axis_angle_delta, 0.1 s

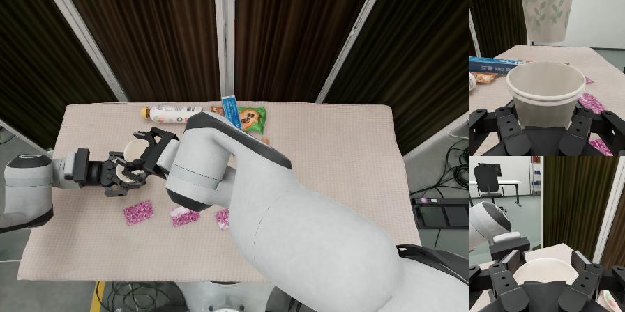R 497 277 260, 38 89 -25, 92 -39 2, 67. L 483 300 95, 13 -97 -23, -99 -13 0, 55. Camera 214 4 914, 39 1 -92, 6 -100 1

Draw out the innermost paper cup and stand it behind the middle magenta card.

right position: -0.4 -3.1 -0.9; rotation: 0.96 -0.03 0.28 1.4; gripper: 6.7
left rotation: 0.96 -0.21 0.16 0.1; gripper: 5.5
